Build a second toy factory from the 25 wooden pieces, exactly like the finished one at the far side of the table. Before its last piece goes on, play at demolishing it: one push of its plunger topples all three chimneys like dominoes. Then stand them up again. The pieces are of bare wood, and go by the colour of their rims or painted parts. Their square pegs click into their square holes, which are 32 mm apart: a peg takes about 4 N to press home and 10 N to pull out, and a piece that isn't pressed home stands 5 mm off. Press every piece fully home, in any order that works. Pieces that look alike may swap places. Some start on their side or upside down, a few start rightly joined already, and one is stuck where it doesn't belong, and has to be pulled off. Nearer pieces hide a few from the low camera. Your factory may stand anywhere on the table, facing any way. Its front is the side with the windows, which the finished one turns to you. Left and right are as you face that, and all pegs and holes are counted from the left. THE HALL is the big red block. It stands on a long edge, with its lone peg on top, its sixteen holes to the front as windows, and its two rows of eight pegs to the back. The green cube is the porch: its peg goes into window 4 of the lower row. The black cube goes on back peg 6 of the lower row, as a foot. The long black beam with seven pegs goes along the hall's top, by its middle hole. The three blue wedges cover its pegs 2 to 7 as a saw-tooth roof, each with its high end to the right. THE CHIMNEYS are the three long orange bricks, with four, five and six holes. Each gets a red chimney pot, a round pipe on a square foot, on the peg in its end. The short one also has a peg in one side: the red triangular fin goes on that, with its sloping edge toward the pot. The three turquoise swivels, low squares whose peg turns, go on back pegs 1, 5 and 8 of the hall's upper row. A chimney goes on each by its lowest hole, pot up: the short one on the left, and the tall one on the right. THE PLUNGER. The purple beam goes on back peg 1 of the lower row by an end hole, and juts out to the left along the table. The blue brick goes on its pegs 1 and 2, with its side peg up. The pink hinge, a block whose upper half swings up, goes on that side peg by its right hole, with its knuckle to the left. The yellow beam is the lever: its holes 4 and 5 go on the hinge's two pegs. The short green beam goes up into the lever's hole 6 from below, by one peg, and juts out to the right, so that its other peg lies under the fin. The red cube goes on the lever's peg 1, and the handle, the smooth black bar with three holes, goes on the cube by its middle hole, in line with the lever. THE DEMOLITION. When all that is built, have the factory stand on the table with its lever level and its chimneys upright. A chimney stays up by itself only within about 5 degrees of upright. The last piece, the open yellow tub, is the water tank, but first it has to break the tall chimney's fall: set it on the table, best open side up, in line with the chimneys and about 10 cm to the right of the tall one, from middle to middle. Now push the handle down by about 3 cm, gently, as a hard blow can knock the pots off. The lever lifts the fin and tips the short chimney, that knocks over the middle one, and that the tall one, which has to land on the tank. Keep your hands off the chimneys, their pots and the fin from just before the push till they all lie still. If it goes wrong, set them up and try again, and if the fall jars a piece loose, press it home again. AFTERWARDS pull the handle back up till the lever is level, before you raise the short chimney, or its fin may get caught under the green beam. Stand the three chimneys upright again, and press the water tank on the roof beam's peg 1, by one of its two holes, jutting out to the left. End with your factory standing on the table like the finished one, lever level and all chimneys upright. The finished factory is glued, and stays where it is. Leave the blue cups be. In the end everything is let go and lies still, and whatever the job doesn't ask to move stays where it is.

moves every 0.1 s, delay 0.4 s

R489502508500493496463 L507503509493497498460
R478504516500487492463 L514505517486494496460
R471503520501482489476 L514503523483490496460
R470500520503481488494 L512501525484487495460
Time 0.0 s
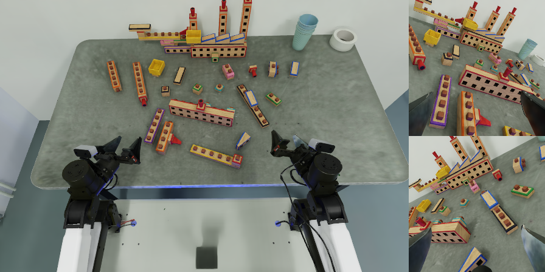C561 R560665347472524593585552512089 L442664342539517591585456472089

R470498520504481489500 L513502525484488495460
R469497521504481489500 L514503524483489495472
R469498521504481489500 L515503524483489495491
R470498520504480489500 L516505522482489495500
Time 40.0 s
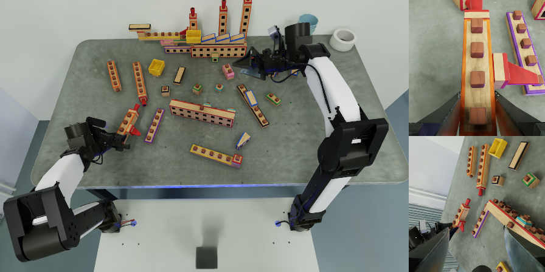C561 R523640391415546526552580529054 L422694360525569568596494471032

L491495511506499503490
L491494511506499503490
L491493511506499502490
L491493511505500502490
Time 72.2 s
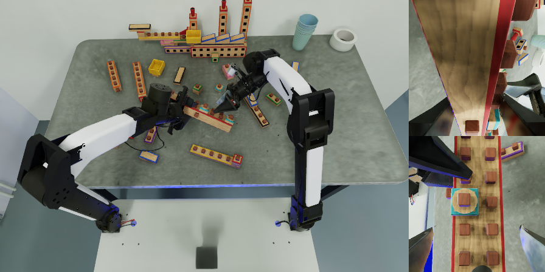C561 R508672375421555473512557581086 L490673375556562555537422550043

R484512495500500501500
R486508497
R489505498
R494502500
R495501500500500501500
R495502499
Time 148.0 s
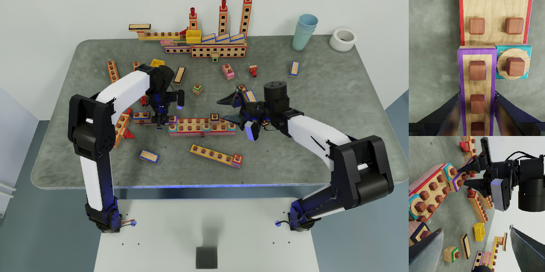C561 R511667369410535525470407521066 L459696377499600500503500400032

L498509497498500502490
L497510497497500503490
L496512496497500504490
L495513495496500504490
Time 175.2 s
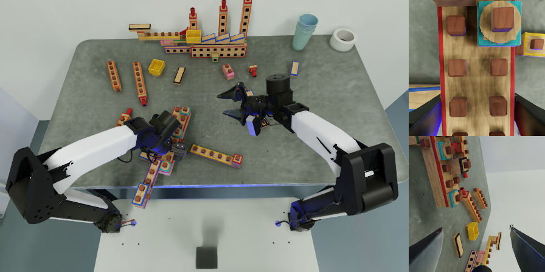C561 R511659369410535526470407521066 L467691342507596526597500475064

L500502498
L500502498
L501502498
hold
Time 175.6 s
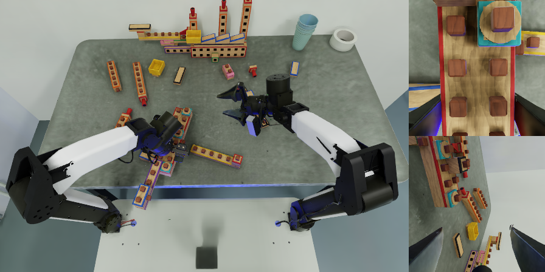C561 R511659369410535526470407521066 L468691341507596526597500475064

hold
hold
hold
L500502499
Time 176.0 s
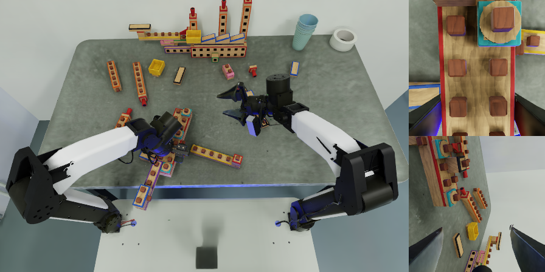C561 R511659369410535526470407521066 L468691340507597525597499475064

L501503499
L501504499
L502504500
L501502500
hold
L501500501
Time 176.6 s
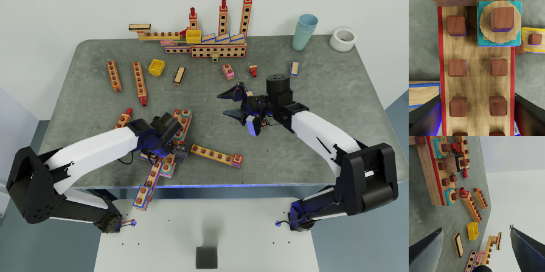C561 R511659369410535526470407521066 L468692340507597524597499476064

hold
L500501501
L500503500
L500504500
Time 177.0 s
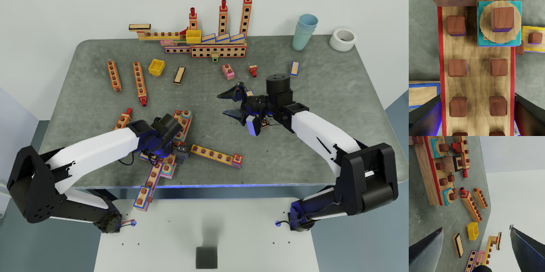C561 R511659369410535526470407521066 L468693340507597524597499476064

L500503501
L500503501
L500504501
L501503501
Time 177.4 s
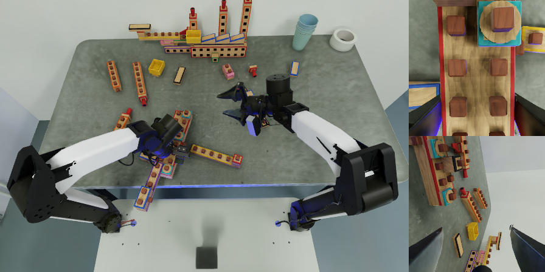C561 R511659369410535526470407521066 L469694340507597524597499476064

L501502501
L500502499
L499503498499501501490
L497504497498500501490
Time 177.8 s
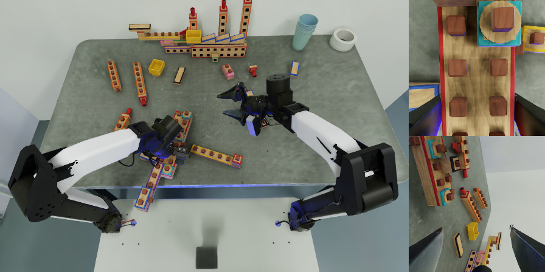C561 R511659369410535526470407521066 L469695340507597524597499476064

L497506495496501502490
L497507494496501502490
L497508493496501501490
L496508492495501501490
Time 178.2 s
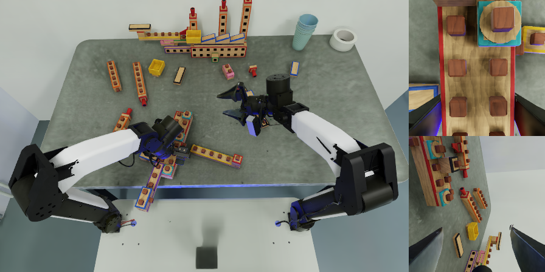C561 R511659369410535526470407521066 L469695340507597525597499476064

L495509490493501502490
L494510488493501503490
L494511486491501503490
L500500500500500500490
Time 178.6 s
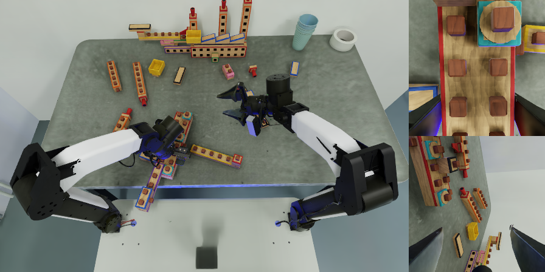C561 R511659369410535526470407521066 L469696340507597524597499476064

L500500500
L499502498
L499502498
L499501498
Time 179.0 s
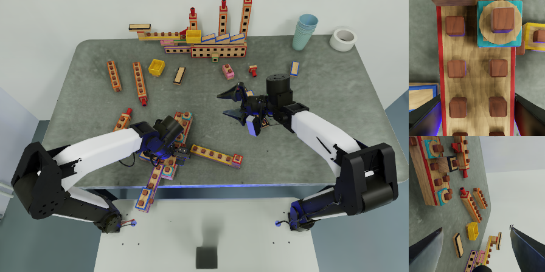C561 R511659369410535526470407521066 L469696340507597522597499476064

L499502498
R499501501494502500500 L501488504500499498490
R497501503488505501500 L503474509501498496490
R497500503488505501500 L504472511502498496490
R497499504487505501500 L508476520505496492490
R497500504485506501500 L510481527506494489490
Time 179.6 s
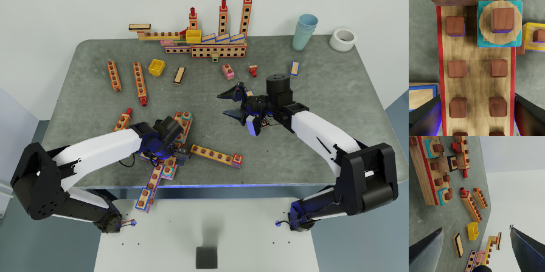C561 R511659369410535525470407522066 L469696340507597523597499476064

R497500503487505500500 L510484527507494489490
R497500503486506500500 L514484532509494487490
R496500504485506501500 L516485535509494485490
R497500503488505501500 L514487530508495487490
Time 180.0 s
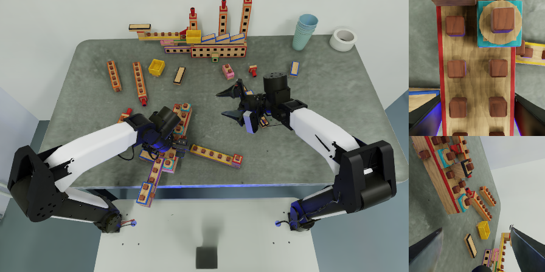C561 R510660370411539525472412538066 L470689344512596525598493480064

R497500503487505501500 L515485532509495487490
R496499504485506501500 L517484535510494485490
R497500503488505501500 L514486531509495487490
R497500503487505501500 L515483533510495486490
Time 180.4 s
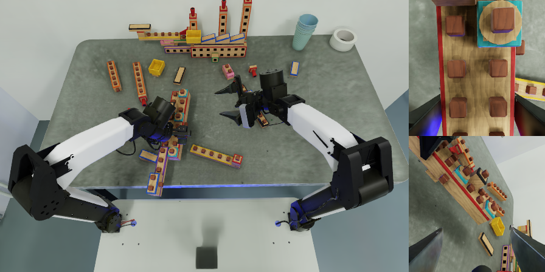C561 R509660371413544524475420555066 L473685355523591535597480487064

R497500504485506501500 L516483536510494485490
R497499503488505500500 L514484531509495487490
R497500502486506500500 L510486519507498492490
R496500503484507501500 L507488509504500495490
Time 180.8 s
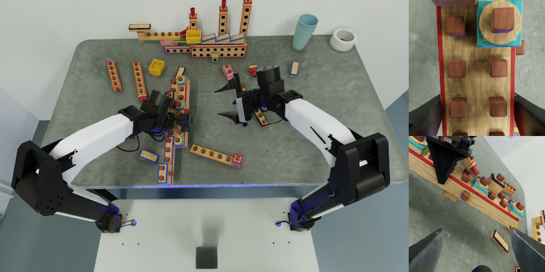C561 R508661372415547522480430569066 L477683364532584544594468492064

R496501504481508501500 L506491506503501497490
R495501504480508501500 L505491506503500497490
R495500504480508501500 L505491506503500498490
R495500504480508502500 L505491506503501498490
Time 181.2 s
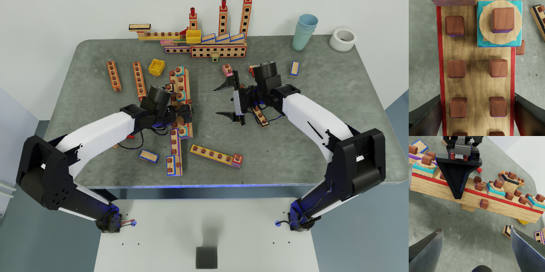C561 R507661373416551520485444581066 L479681372537577551591459495064

R496500504480507502500 L504492505503501498490
R495500503480507502500 L502496503
R495500502480507502500 L501498501
R494499502480507502500
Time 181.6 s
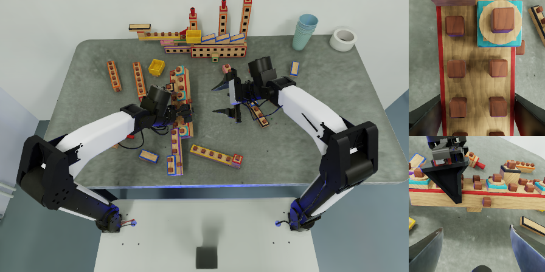C561 R505661374418554516493463592066 L480681372538577551591459495064

R494499502479507502500
R493499502479507503500
R494499502480507503500
R494499502480507503500
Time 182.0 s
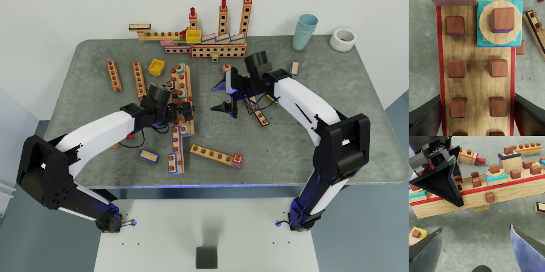C561 R504662376419558510505490599066 L480679373539575553590457494064

R494498502480507502500
R494498503480507502500
R494499503480507502500
R494499502480507503500
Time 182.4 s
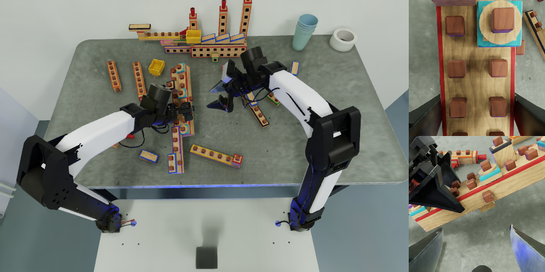C561 R502663378420559504516515598066 L480679373539575553590457494064

R495499503480507503500
R495498503480507503500
R495498504480507502500
R495498504480507502500
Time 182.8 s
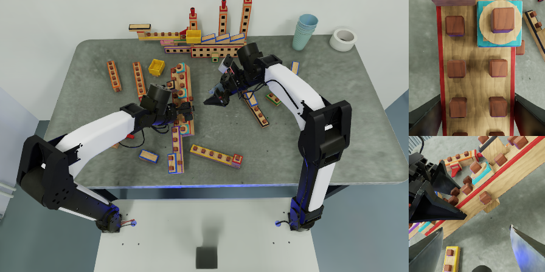C561 R500663379419559497525539589066 L480679373539575553590457494064

R495499504480507503500
R496499504480507503500
R495499504481508502500
R494499504481508502500
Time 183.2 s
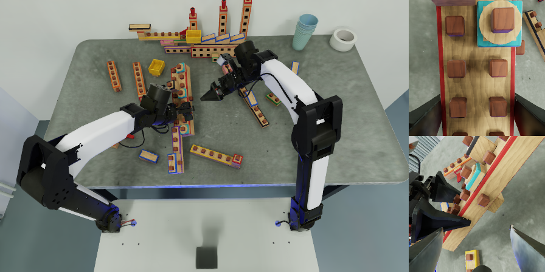C561 R498663380418557490533560573066 L480679373539575553590457494064

R492500503485506502500
R490502501490503502500
R490502500493502502500
R490501501495501503500
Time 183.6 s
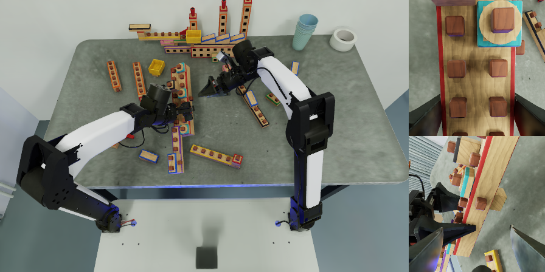C561 R496664382417554485540576552066 L480679373539575553590457494064

R491501501496501502500
R491502501496501502500
R492501501497501502500
R495500502
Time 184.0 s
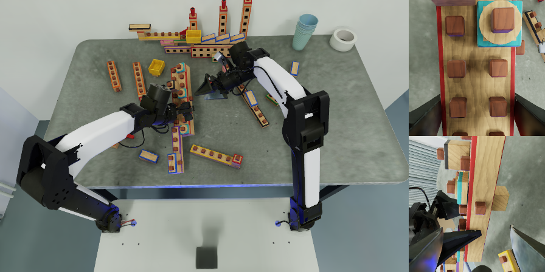C561 R493665382416551483542582537066 L480679373539575553590457494064

R497500501
R498500500
R498500500
hold
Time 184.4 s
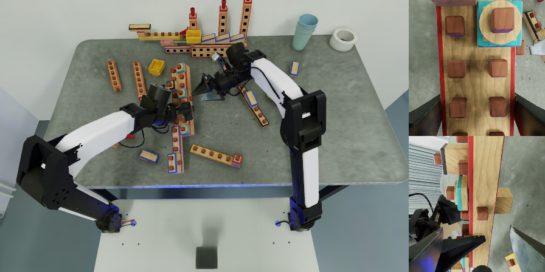C561 R491666382415550482543585532066 L480679373539575553590457494064

R498499500
hold
hold
hold
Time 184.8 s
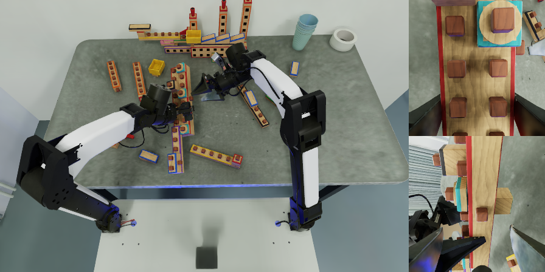C561 R491666382415549482543585531066 L480679373539575553590457494064

hold
hold
R492505499
R484509497
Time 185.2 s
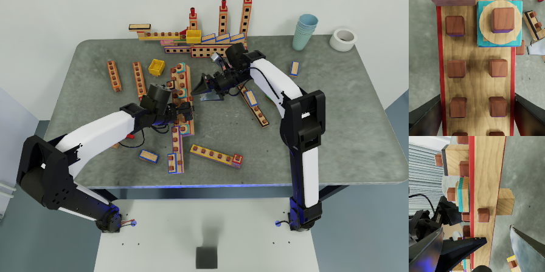C561 R490666382415549482542585531066 L480679373539575553590457494064

R481512496
R484511498
R489510501500501499500
R494507502
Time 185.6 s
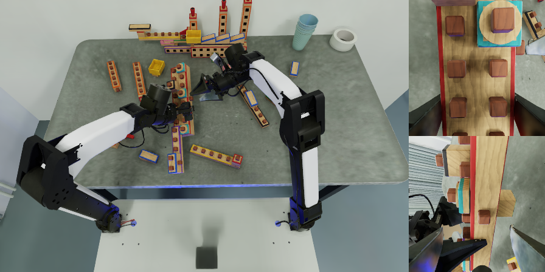C561 R490666382414548482541585533066 L480679373539575553590457494064

R495506501
R495505501
R494506500
R495507500
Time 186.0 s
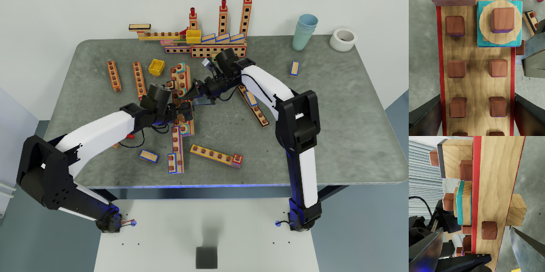C561 R483670380414547480540586533066 L480679373539575553590457494064

R495507501
R494507501
R497505501
R500504502
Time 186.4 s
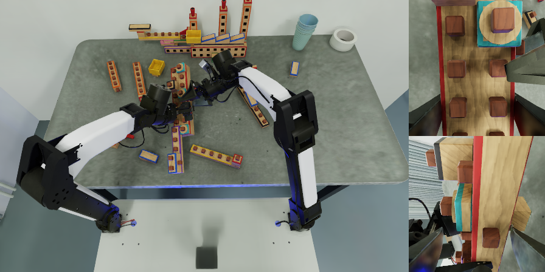C561 R480671379414547480539586533066 L480679373539575553590457494064

R501503503499501499460
R501503503499501499460
R502501502500501499460
R501499501500501499460
